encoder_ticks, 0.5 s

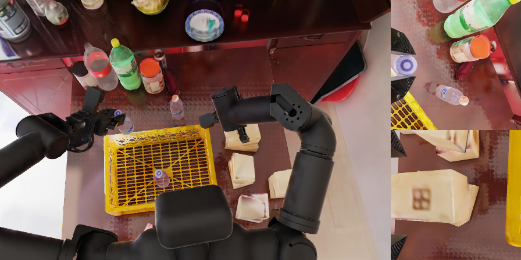R joints 64 -159 -41 -102 -52 56 39, 455 -239 168, 3 -33 -94, 100 8 0, 103. L joints 29 118 22 -120 110 26 9, 498 237 307, 53 -33 -79, -53 -85 -1, 31. Camera 17 -20 1313, 37 -2 -93, -9 -100 -2
2771,239,1582,884,1457,2687,2492,103,2383,3394,2296,685,3304,2339,2152,31

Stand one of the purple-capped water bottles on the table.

2771,239,1582,884,1457,2687,2492,103,2449,3457,2325,774,3309,2315,2095,23
